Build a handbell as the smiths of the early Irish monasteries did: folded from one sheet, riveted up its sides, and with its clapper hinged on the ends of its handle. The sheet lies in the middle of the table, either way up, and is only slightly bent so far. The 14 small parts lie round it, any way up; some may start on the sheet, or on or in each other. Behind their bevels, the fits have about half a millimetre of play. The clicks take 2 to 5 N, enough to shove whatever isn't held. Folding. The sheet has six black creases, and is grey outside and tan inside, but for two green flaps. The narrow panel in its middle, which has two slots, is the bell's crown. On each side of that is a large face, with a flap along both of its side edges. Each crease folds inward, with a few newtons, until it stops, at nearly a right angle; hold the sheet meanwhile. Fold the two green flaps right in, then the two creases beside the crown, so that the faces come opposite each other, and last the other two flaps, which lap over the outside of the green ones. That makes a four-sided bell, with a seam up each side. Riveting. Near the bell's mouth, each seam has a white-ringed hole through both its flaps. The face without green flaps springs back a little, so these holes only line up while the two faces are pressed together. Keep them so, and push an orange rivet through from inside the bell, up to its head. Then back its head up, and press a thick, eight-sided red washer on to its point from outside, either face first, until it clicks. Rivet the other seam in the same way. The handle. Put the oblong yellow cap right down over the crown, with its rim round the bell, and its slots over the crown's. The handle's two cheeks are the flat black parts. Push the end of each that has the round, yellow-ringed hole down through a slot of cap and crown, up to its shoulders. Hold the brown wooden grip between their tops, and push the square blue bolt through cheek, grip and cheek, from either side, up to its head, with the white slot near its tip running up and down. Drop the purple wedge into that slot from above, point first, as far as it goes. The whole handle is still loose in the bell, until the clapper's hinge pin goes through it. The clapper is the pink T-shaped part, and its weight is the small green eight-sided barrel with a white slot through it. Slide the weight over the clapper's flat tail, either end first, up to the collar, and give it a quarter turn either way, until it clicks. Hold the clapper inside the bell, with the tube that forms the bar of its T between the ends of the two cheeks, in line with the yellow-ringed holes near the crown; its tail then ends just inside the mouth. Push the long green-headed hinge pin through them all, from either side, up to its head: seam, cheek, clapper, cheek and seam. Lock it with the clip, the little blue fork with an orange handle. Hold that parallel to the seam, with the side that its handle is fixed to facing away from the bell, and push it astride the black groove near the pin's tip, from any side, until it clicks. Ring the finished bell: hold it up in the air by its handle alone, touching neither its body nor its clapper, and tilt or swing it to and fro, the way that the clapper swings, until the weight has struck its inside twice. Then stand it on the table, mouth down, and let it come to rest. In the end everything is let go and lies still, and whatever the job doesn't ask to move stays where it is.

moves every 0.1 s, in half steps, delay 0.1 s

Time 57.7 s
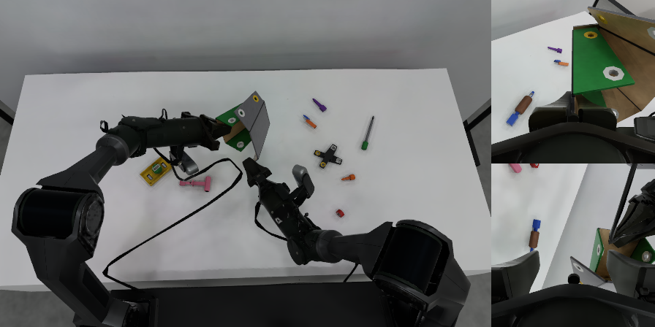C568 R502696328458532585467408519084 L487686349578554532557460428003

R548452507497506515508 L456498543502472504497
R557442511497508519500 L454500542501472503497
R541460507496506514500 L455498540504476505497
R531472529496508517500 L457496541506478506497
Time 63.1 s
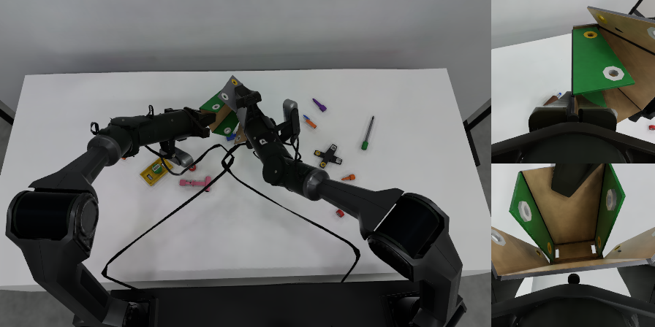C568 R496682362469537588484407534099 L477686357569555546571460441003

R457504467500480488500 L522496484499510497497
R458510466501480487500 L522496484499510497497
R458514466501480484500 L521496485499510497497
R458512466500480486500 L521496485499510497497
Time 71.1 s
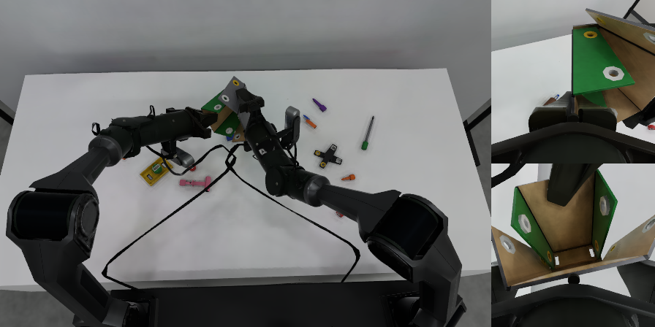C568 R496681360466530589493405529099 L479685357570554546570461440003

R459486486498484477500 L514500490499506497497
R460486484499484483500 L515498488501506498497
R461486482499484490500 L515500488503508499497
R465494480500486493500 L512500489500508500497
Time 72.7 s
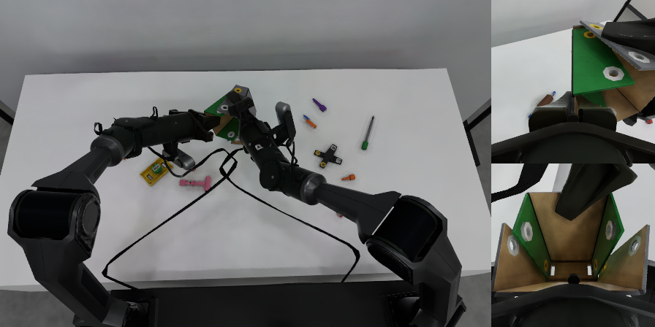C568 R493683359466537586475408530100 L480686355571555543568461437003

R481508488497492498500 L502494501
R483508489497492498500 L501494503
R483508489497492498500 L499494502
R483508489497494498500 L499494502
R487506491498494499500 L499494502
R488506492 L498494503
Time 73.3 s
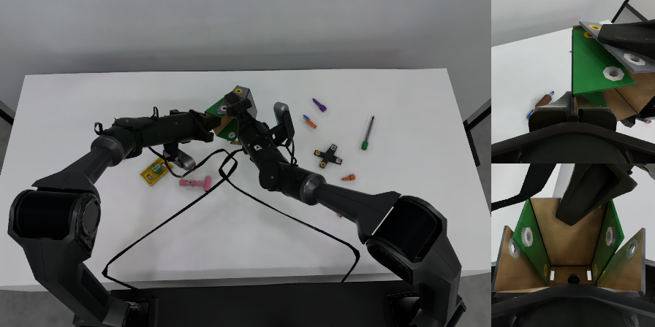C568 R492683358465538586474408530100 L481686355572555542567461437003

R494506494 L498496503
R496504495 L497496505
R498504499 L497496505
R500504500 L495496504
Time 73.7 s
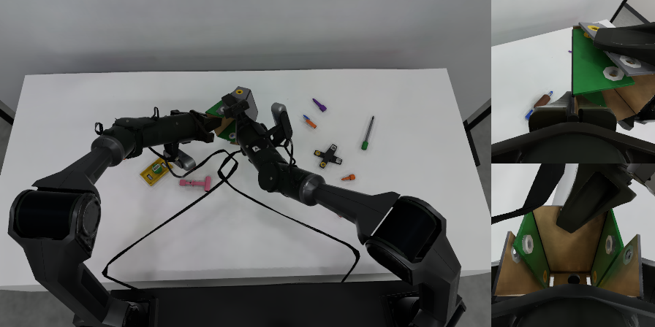C568 R490683357463538585473408530100 L481686354572555542566461436003

R502504501 L495496504
R503504502 L494498506
R503502502 L495498504
R503502502 L495498504
R503502502 L495498504
R503502502 L495498504
L495498504
L495498504
R503502502498502499460 L495498504
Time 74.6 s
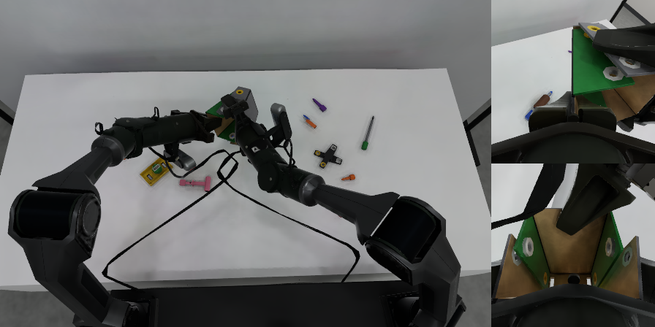C568 R490683357463538585474408530100 L481686354572555541566461436003

R503502502498502499460 L496498502
R503498502500502500460 L496502502
R503498502500502500460 L498502503
R503498502500502500460
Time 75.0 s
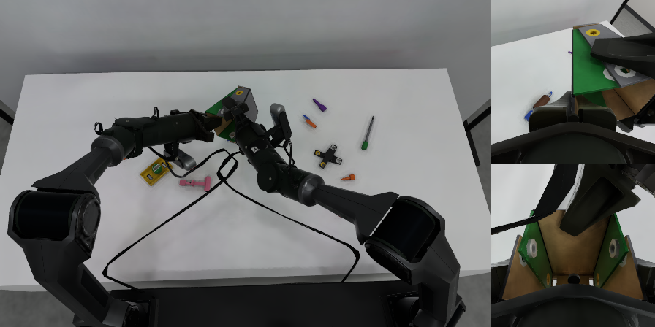C568 R490684357463539584473409530089 L481686355572555542567460437003

hold
hold
hold
hold
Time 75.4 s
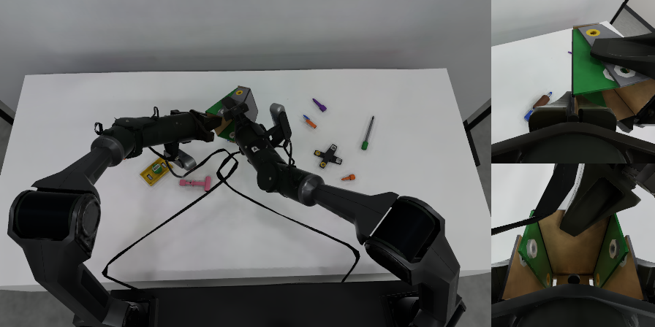C568 R490684357463539584473409530089 L481686355572555542567460437003

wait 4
L497502501502500501524
L497502501502500501524
L496502502502498501515
R500488500 L490510505
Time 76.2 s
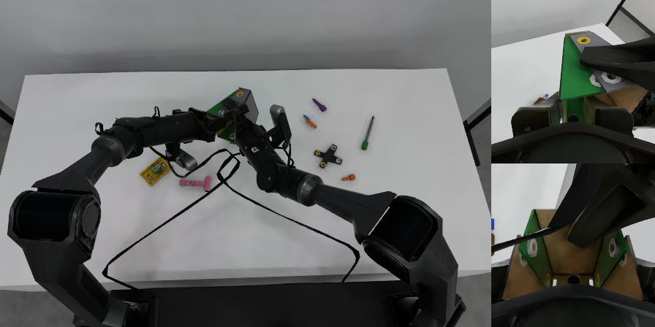C568 R490686357464540584473409532089 L483684354574553541565459436025

R500488500 L488510504
R500490500 L491510503
R498490499 L491510503
R500490500 L491510503
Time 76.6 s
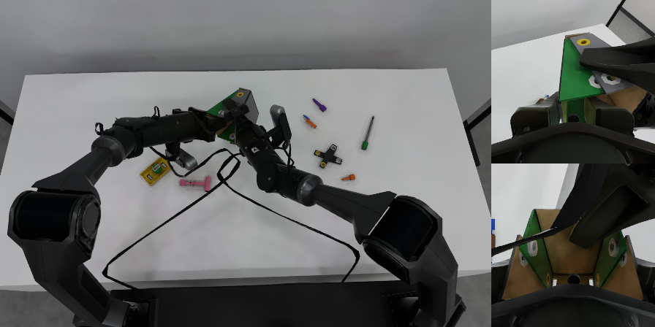C568 R490686357464540584473409532089 L482684354574553542565460435026

R500488500 L492508502
R500490500 L477498492
R499490502 L461486482
R501492503 L455480474
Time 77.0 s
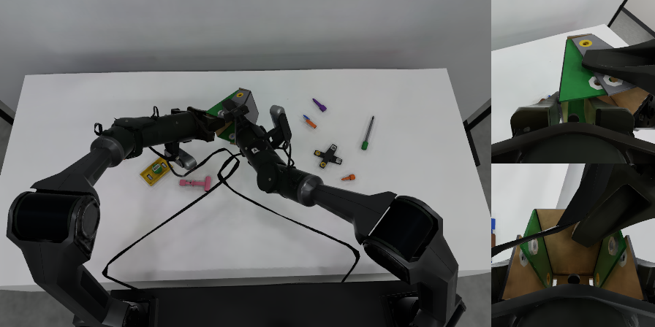C568 R490686357464540584472409531089 L481684354573553543566461436026

R500494500 L454476468
R500494500 L454504480495498508500
R499494502 L449530494495494516500
R501494503 L438552503494490525500
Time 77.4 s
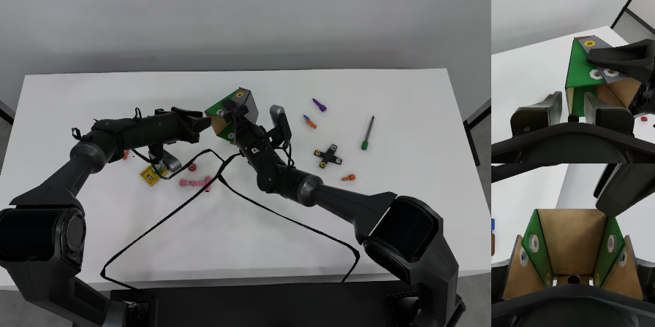C568 R490685357464540584472409531089 L472680352570555545568464437026

R502496501 L427560510495488530500
L433554512494488527500
R488490500501494498490 L429556511496488528500
R478484498500486496490 L424560511495486530500
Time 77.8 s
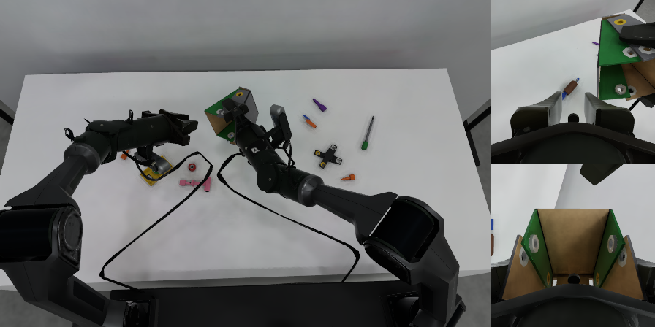C568 R490685357463540584472409531089 L463686354559564549576474441026

R474482495499484494490 L430554510495488526500
R465494492498476489490 L424554508496488528500
R457508489497468486490 L417556506497488531500
R463516491497472486490 L431548503497490527500
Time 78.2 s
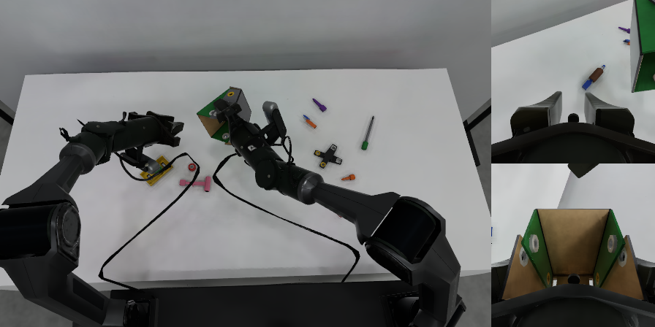C568 R485683355456542580467410529089 L453691356548571552582485445026

R464532486495470482490 L435544501497490524500
R464546482492466478490 L437542502497492524500
R468556479490464472490 L452534500496494517500
R474562478489462469490 L471526498495496511500
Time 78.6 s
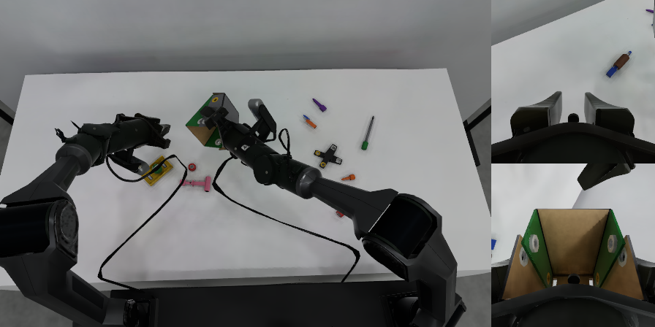C568 R478686352446548570454414523089 L445696357537576554586495449026

R484566478491464466490 L483520496496498507500
R492566478489466465490 L488518497
R505570482490470460490 L488518497
R515572484488474459490 L489516498
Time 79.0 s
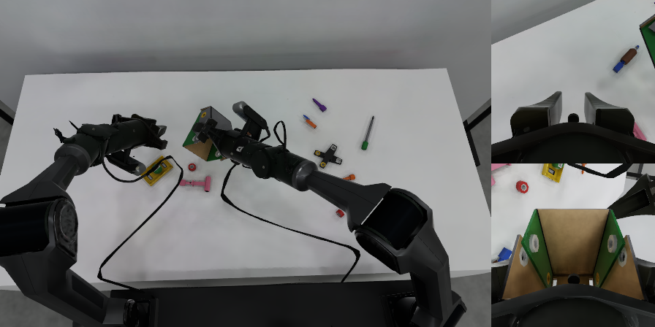C568 R474696347443561555436425515089 L442697356534577554586497449026

R529574488489476457490 L492512497
R539574492489478457490 L495508497
R549572498490482456490 L497504498
R557570501491482454490 L498504499
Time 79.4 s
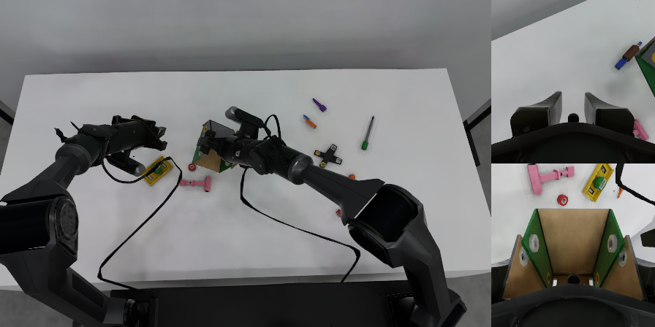C568 R478706345451575544419442508089 L442698356533578553586498449026

R565566506493486452490
R571564508491490451490
R581560511491494451490
R584556514493496452490
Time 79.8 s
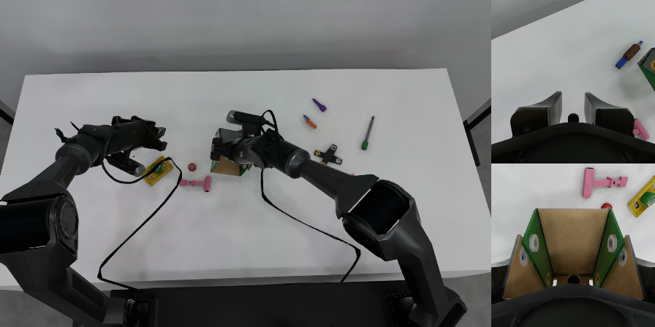C568 R487715345468587538406465500089 L442699356533578553586497450026

R565540511494498465490
R559534512496500469490
R555530511497502472490
R555528511497504472490
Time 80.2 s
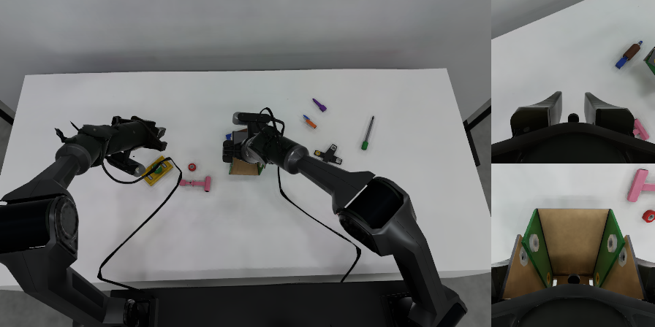C568 R498720347486592536401486497089 L442699356533578553586497450026

R551526509495504475490
R543528506496504481490
R536530504495504485490
R529528502496504488490
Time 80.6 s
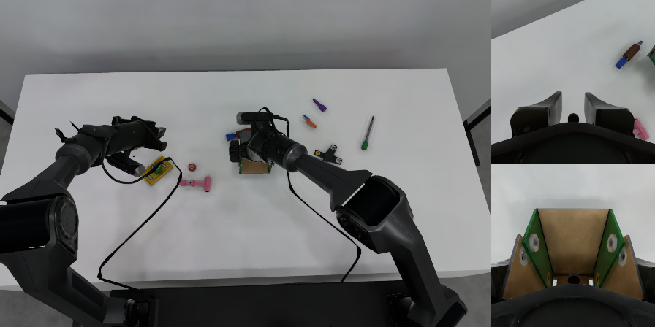C568 R502722349494593537400495496089 L442699356533578553586497450026

R528530501496504488490
R528528501496506488490
R528528501496506488490
R528526501495506490490
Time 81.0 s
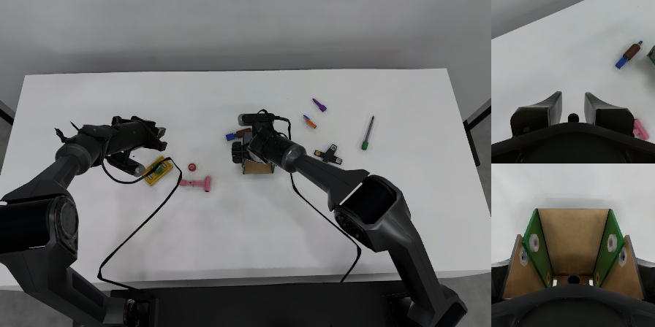C568 R505725349498593537400499496089 L442699356533578553586497450026

R522520500494504491490
R520516499495504492490
R517514499496504495490
R516512498496504495490
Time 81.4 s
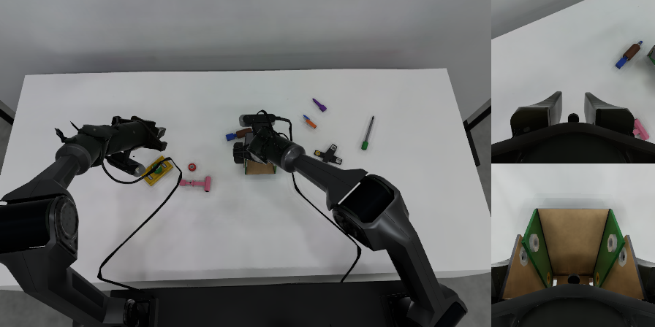C568 R506726350500593537400501497089 L442699356533578553586497450026

R516512498496504495490
R516514498496504495490
R514512497496504495490
R511508498
R506504499
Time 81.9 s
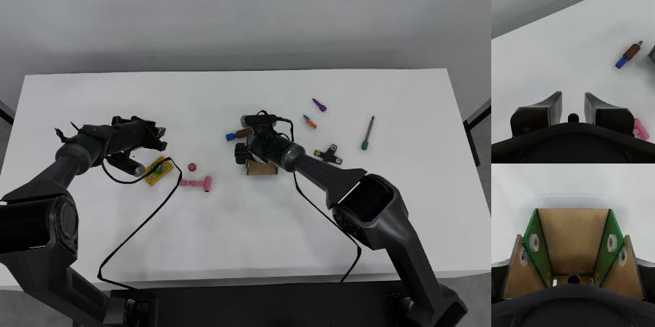C568 R507728349502593536400503498089 L442699356533578553586497450026

hold
hold
hold
R497508501494500501490 L474516500499498502500
R497516501488498500490 L450532501495496504500
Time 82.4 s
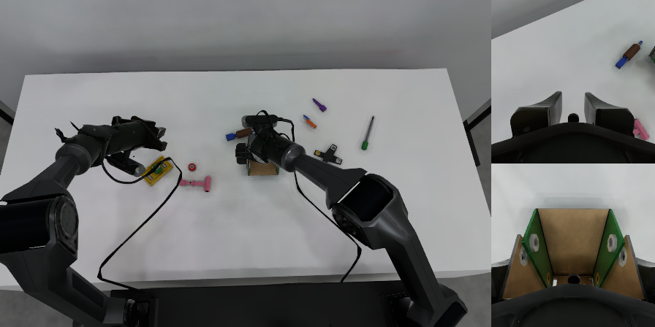C568 R508728349503594535400503499089 L441699356533578553586497450026

R498514499488498500490 L454530501495496504500
R499514497488498500490 L450532501495496504500
R498514496490498501490 L444532502496498507500
R497514498490498501490 L432538502496498507500
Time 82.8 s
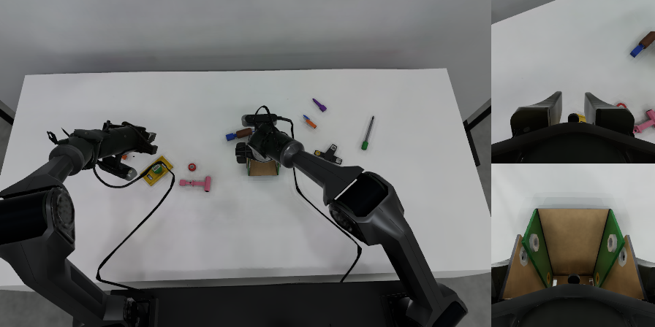C568 R508730350503595530400504499089 L433706355529581551589497454026

R497512498492498502490 L447524504497500505500
R498512496 L450526501497500505500
R498512496 L446530496495500504500
R498512496 L439538492495500504500
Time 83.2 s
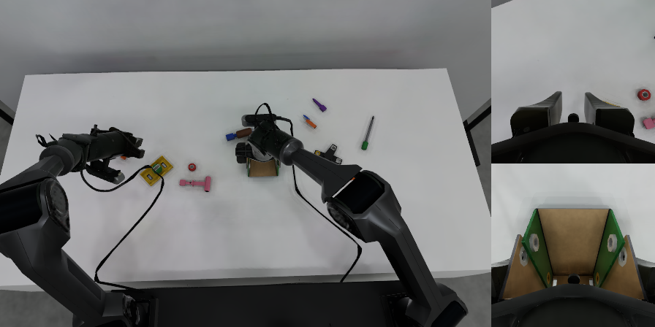C568 R508732350503596527400504498089 L422712354525584548590498457026

R497508498 L453526496
R496504500 L454528494496502502500
R496502500 L450534492496500502500
R496502500 L444542488494500501500
